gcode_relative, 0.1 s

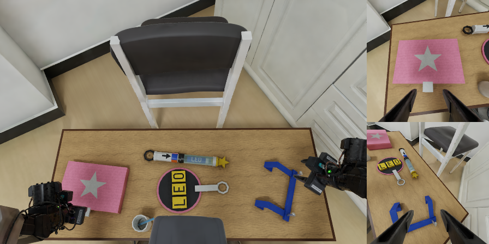R 343 -336 522, 36 33 -87, 83 -53 14, 49. L 228 362 429, 28 -1 -96, -10 -99 -2, 47. Camera 160 -1 1276, 41 3 -91, 2 -100 -2

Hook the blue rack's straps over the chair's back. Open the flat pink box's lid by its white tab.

T1 G91 G1 X5.2 Y-3.6 Z-12.9 A0.8 B0.8 C2.0 S48.5
T2 G91 G1 X-4.6 Y1.5 Z-11.7 A-0.1 B2.2 C-0.2 S46.1
